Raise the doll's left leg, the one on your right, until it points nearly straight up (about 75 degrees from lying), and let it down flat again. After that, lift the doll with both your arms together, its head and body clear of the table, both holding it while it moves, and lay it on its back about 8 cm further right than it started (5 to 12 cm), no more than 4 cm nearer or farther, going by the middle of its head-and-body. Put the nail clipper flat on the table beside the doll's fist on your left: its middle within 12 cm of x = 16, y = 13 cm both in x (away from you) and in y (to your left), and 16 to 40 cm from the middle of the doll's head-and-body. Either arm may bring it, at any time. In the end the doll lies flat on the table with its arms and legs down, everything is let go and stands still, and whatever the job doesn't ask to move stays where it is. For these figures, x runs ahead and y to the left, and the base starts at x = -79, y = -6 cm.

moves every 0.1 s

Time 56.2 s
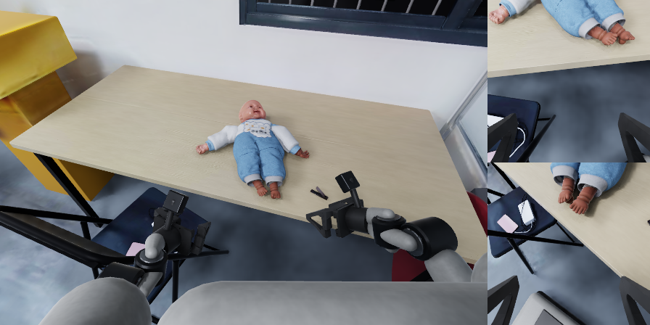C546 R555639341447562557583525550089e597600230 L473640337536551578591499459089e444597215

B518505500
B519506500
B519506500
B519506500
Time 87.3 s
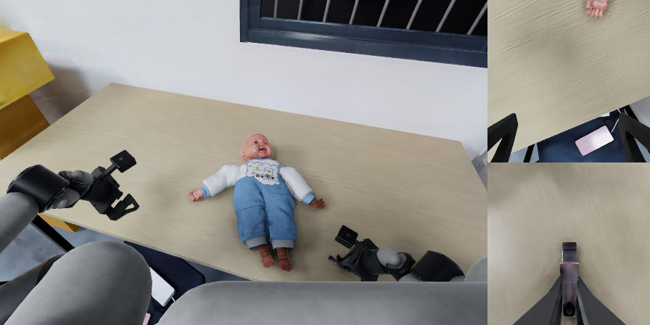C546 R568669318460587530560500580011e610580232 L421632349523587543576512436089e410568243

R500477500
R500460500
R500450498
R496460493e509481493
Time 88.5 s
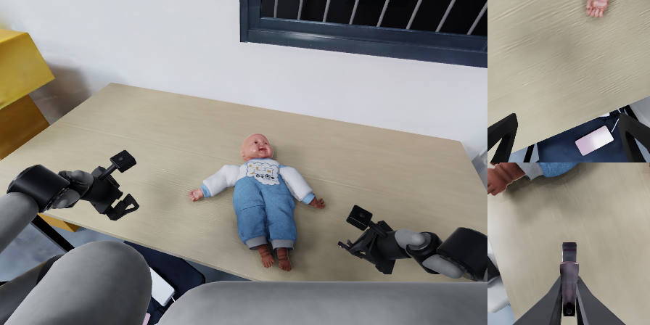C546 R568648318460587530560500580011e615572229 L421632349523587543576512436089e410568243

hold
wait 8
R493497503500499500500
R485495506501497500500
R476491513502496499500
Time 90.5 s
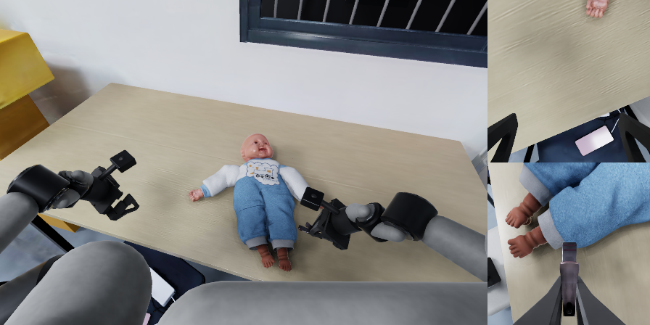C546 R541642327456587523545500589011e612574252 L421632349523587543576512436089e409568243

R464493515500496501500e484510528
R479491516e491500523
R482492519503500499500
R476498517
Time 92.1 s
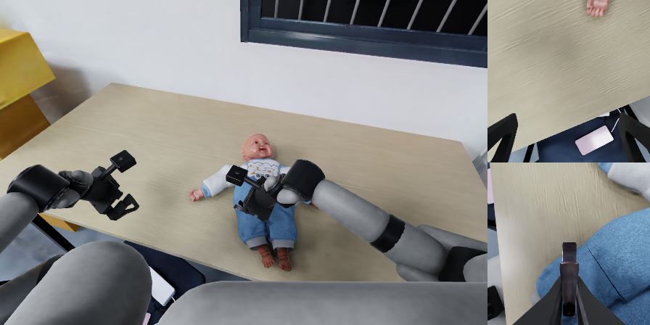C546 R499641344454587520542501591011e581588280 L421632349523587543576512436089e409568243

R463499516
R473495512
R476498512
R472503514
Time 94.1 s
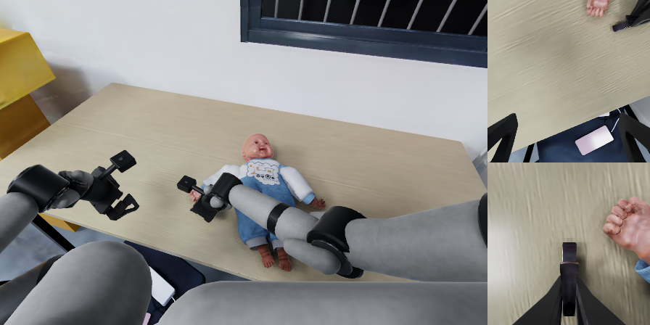C546 R463668359455587520542501591011e536583293 L421632349523587543576512436089e410568243

R497502502
R498502502
R498504502
R498502501
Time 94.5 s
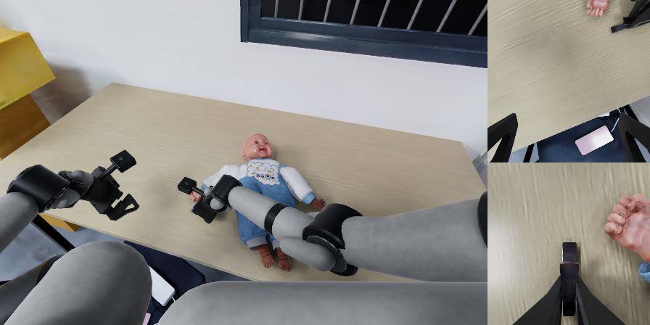C546 R463670359455587521542501591011e534582293 L421632349523587543576512436089e410568243

R498499501
R497498502
R498498502
R498497502
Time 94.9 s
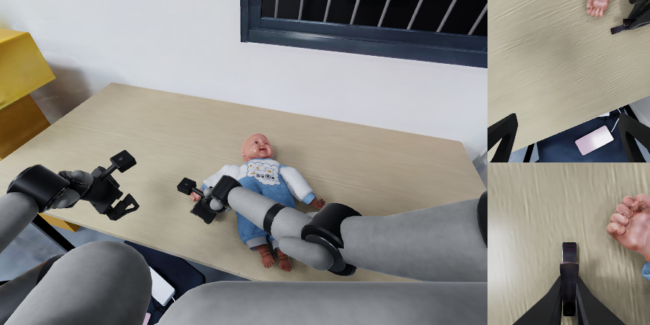C546 R463670359455587521542501591011e534582293 L421632349523587543576512436089e410568243

R499498502
R499498501
hold
hold
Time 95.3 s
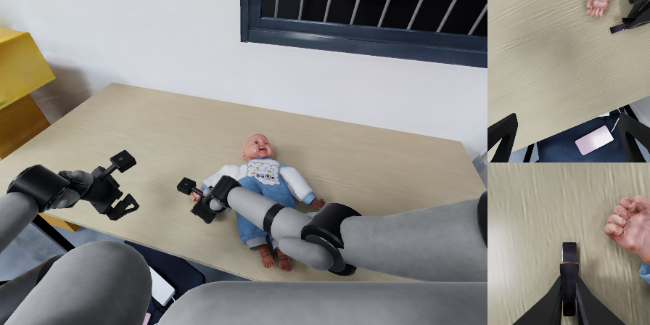C546 R463670360455587522542499591011e534582293 L421632349523587543576512436089e410568243

hold
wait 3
R500499500500500500529
R500499500500500500529
R500499500500500500519
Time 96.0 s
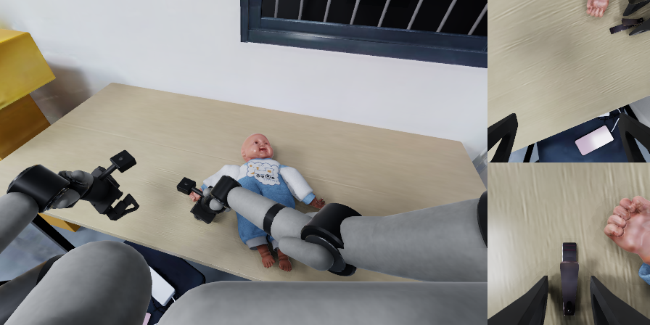C546 R463670360455587522542499591038e534582293 L421632349523587543576512436089e410568243

hold
hold
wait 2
R500498500
R500497500
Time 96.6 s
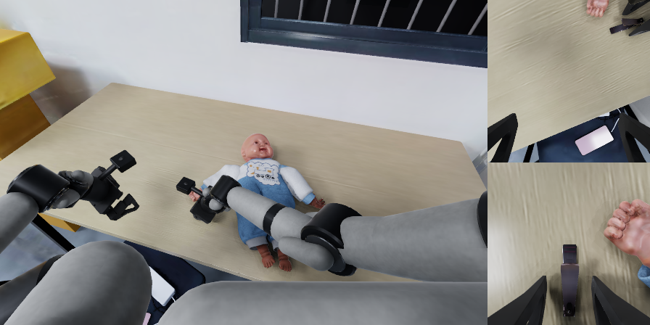C546 R462669360454586522542499591040e534582293 L421632349523587543576512436089e410568243

R501489500
R503483499
R507474499500501501521
R511468499501501502521
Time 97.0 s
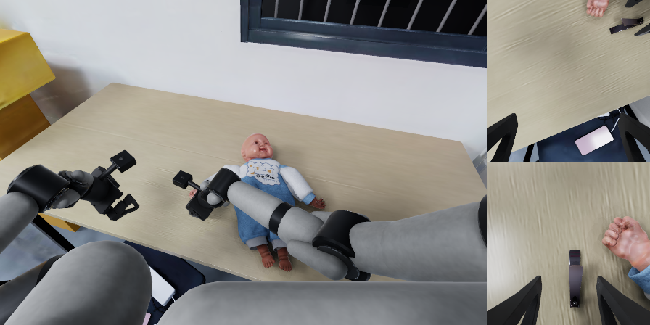C546 R461659359452585522542500591054e540585292 L421632349523587543576512436089e409568243

R513477499501501501512
R517480497502500502520
R518475494502500504520
R519471494502501505511
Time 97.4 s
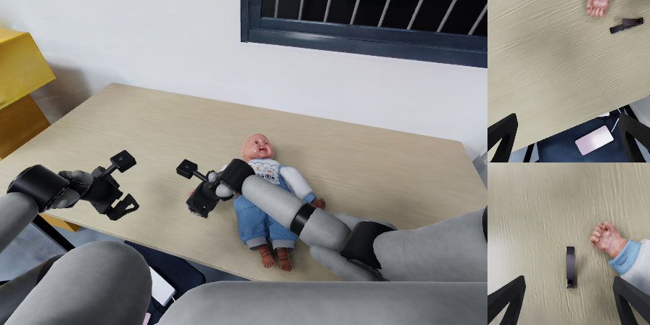C546 R465647358447580526542499591078e551589289 L421632349523587543576512436089e409568243

R525476495501501504500
R529480495500500505500
R527486497499500504500
R531494501497499502500
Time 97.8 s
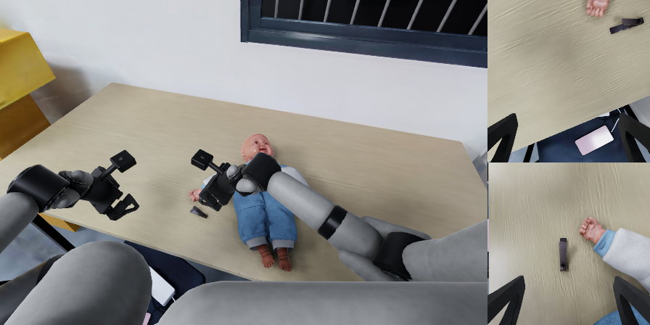C546 R474638357441576527543500591079e563590286 L421632349523587543576512436089e409568243

R534499503495498502500
R537499508495499501500
R537498510496498501500
R534497508496497502500
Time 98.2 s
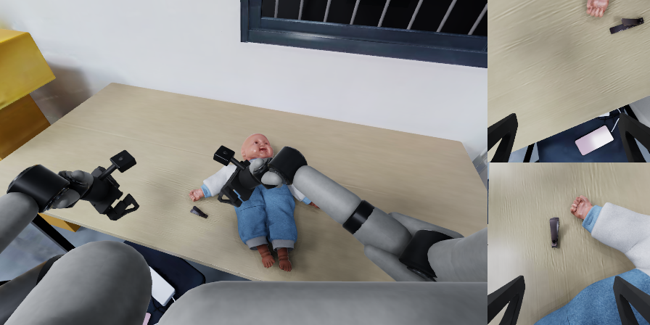C546 R488638360439576521541507591079e572588286 L421632349523587543576512436089e409568243

R538500510495498501500
R525500506497499501500
R524499506497499501500 L503499502500501501500
R529500505495498502500 L507500504
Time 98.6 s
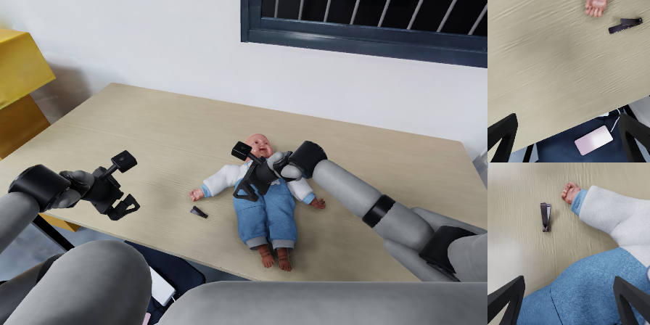C546 R498638362437575517539512591079e579585286 L422633349523587543575512435089e409568244

R539500509495499501500 L508500506
R527500508 L504497506
R524500505496499501500 L510497511501502502500
R528499506495497503500 L519501515501503503500
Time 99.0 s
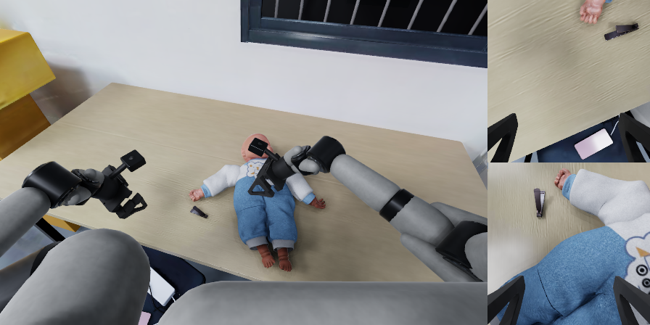C546 R508638365435575512537517591079e584582286 L427635351523588542573512433089e409567247

R541500511495499501500 L522500520501503504500
R528500507 L511492518503502503500
R523499505497499501500 L513492520503502502500
R528499506496498503500 L521500521502502503500
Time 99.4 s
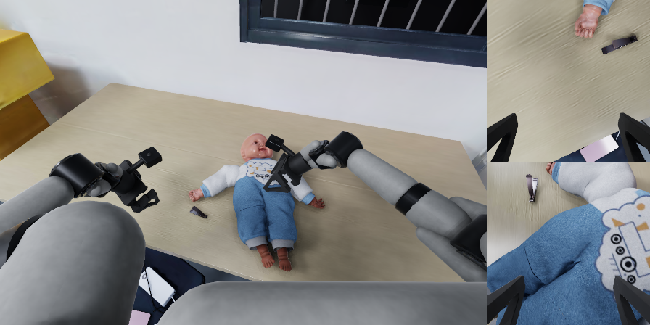C546 R520638368434574509535521591079e588578287 L434636357521589541569516430089e410566255

R540500510495499501500 L530501524502503503500
R527498507497499500500 L517495519503502502500
R522498506497500501500 L516494519502502502500
R526501506496501502500 L522501519501503503500
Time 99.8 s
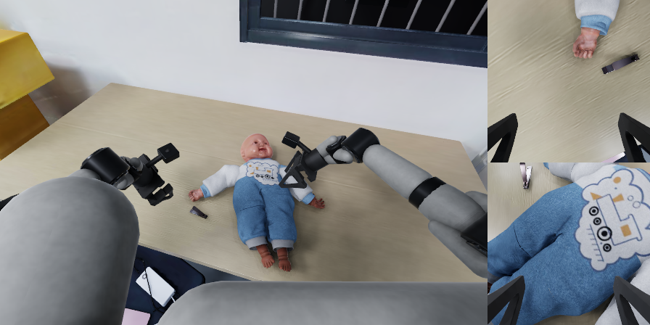C546 R531639371433574505535526590079e590575287 L442637363519589542566520428089e415570262

R534502508495502502500 L533502522501504502500
R529505506496505501500 L533500523501504502500
R525508505496508501500 L530500525501503502500
R521511504496509501500 L531500524501504502500
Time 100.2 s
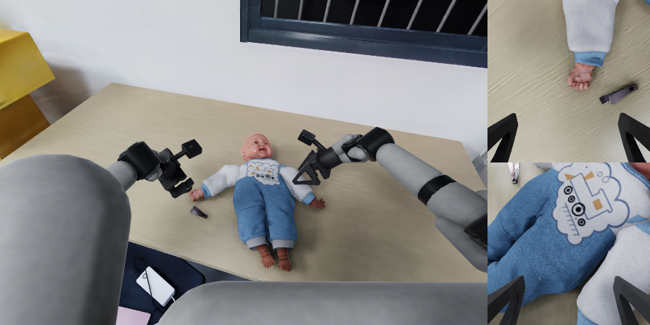C546 R542641374432573507541530586079e591575288 L454639372518589542561523424089e422574272

R522516502496512501500 L532504521499503503500
R519517502496514501500 L532507520498502505500
R517516501496513501500 L531507520499502505500
R515515501497511500500 L527508516498501504500
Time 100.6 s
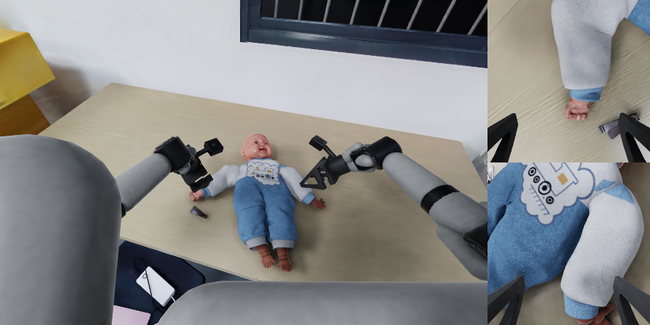C546 R549647376433573516555533577079e591577286 L465644379512591539557526422089e432576282

R512512501498509500500 L521510511496499505500
R510509501497508501500 L517510508496499504500
R509508500497507501500 L516506507497499503500
R507506501498505501500 L512505506498499503500
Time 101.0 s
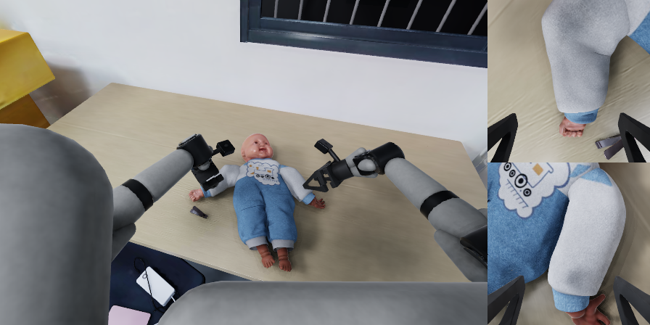C546 R553650377435573521562535570079e590579285 L471648382506593535557526422089e440577289

R505504500499504501500 L510504504
R505503500499503500500 L508503502498500502500
R505503500499503500500 L506503502
R505503501499503500500 L507502503499500502500
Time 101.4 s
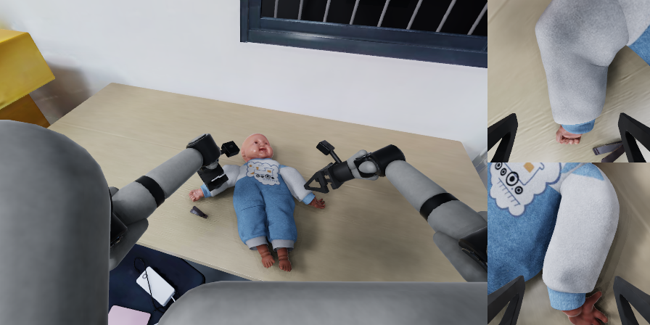C546 R554652377435573523564535568079e590580284 L473650383503594534557526422089e444577291

R505503500498504500500 L507503503499500502500
R504504499498504501500 L507504502498500502500
R503503500499503501500 L505501501
R502501500 L504499500
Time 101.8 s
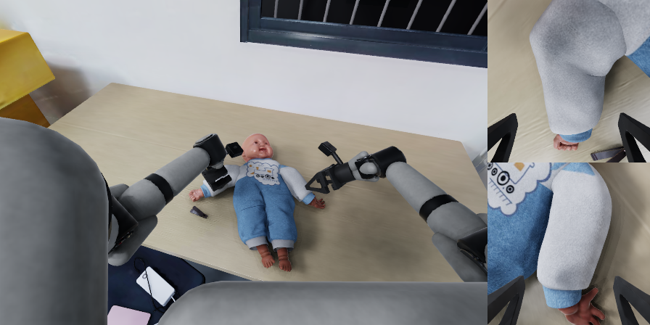C546 R555653377436573524566536566079e589581284 L475652384502595532557526422089e448577293

hold
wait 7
R497505499 L500505501500499500500
R493510499499501500500 L501511502
R487515501 L502516504501498499500
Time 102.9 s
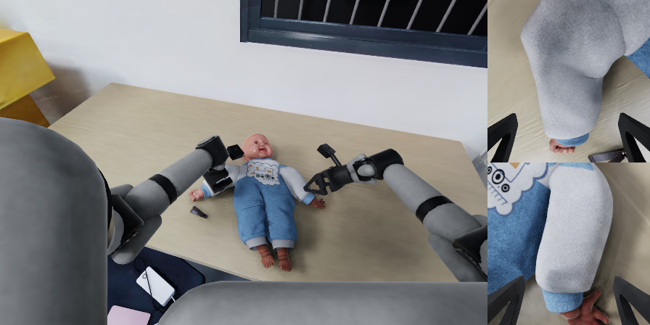C546 R554656377436573524567538563079e587581285 L475655384500595531557525422089e450577294

R485515503 L502517506
R485511504501500500500 L502516505
R488507506 L502512505
R491505506 L501508506
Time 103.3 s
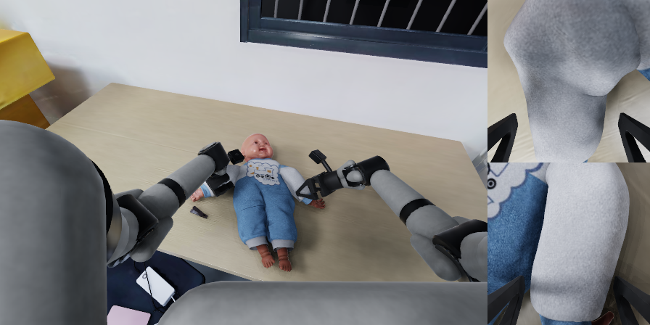C546 R549662377436573524568539562079e582583287 L476661385501595531558525423089e454579295

R494503505 L500506505
R494501505 L500505505
R495502505 L500505505
R497500505 L499502504
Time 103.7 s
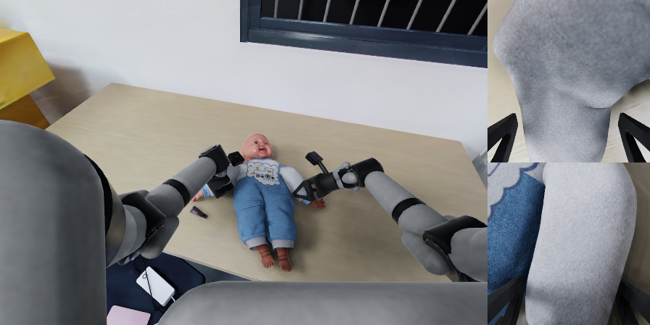C546 R547664378436573524568539562079e580583289 L476664386501595531558524423089e457579296

R497500504 L500501504
R496500505 L500503505
R496500504 L499503504
R497498503501499500460 L500500503501500500460
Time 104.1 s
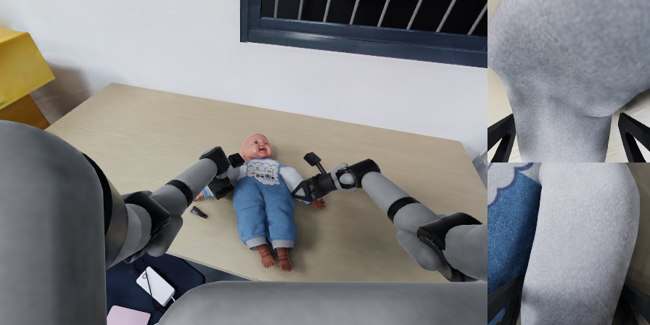C546 R546666378436573525568538562073e578583290 L476666386501595530558524422082e459579297

R498497503501499500460 L499497504501500500460
R497496502501499500460 L500498503501499499460
R497496502501499500460 L501498502501499499460
R498496502501499500460 L501498502501500499460
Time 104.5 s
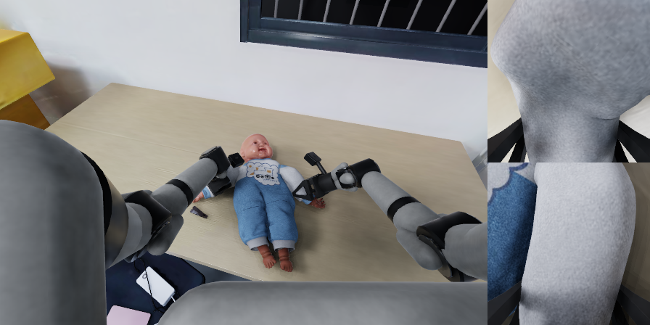C546 R547666379437573525568538562065e578583290 L476666386500595530558525423065e459579297

R498497502501499500460 L499498502501500500460
R498497502 L500498502
R498497501 L500498502
R498497501 L500498502
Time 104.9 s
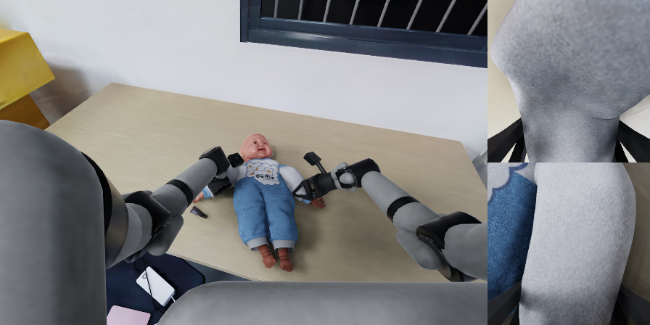C546 R547665379437573525568537563065e578583290 L475666386500595531558525423065e459579297

R499497501 L500498502
R499498500 L501498501
R499498500 L501498501
R499498500 L500498501
L500498501
L500498501
L501498501
L501498501
L501498501
hold
L501498501
L501498500
hold
hold
L500498501
L500498501
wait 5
R500492500 L500492500
R500485500 L500485500
R499476499 L499474501
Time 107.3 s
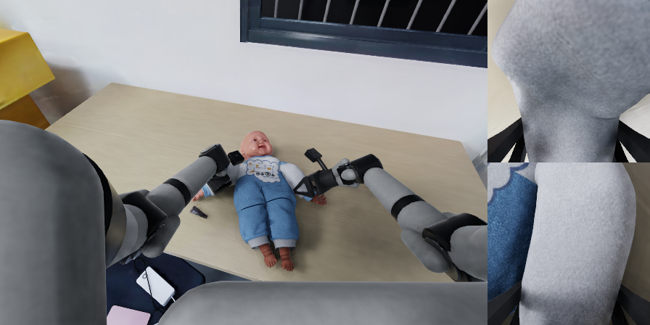C546 R547661379437574525568537563065e580582289 L476663386500595531559525423065e457579296

R498470498 L498467501
R498472499 L498469503
R499479499 L497476503
R498491498 L498488500
